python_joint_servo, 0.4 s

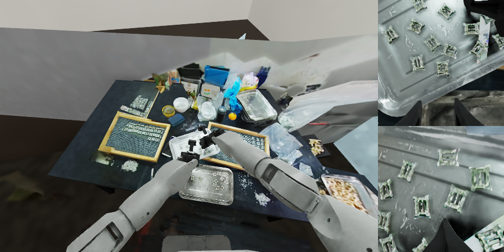R joints -39 -12 61 35 -41 -31 21, 675 -28 38, 26 45 -85, 57 -79 -23, 0. L joints 15 21 -49 -82 61 39 -41, 547 42 94, 47 -7 -88, -17 -99 -1, 32. Torso joints -100. Base. Camera 160 62 943, 59 -1 -81, -1 -100 1
right.servo_j([-0.686, -0.204, 1.068, 0.614, -0.717, -0.534, 0.372])
right.gripper.move(0.000)
left.servo_j([0.263, 0.365, -0.850, -1.426, 1.067, 0.684, -0.717])
left.gripper.move(0.032)
torso.move(-0.100)
base.move(0.000, 0.000, 0.000)

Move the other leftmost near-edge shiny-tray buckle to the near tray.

right.servo_j([-0.689, -0.199, 1.071, 0.608, -0.716, -0.554, 0.368])
left.servo_j([0.302, 0.323, -0.842, -1.316, 1.071, 0.653, -0.690])
